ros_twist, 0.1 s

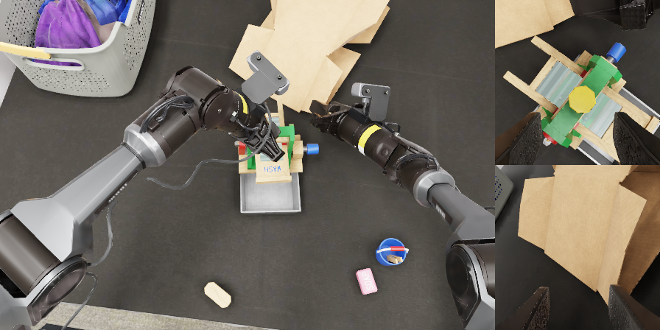R 517 -114 99, 67 55 -50, 28 -81 -52, 42. L 414 5 191, 31 -33 -89, -70 -71 2, 51. Camera 85 -12 854, 36 4 -93, 12 -99 0

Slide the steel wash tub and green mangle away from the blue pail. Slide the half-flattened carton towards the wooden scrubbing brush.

right_twist: {linear: {x: 0.023, y: -0.017, z: -0.027}, angular: {x: 0.14, y: 0.10, z: -0.03}}
right_gripper: {position: 0.042}
left_twist: {linear: {x: 0.001, y: -0.023, z: 0.026}, angular: {x: -0.01, y: -0.06, z: 0.22}}
left_gripper: {position: 0.052}
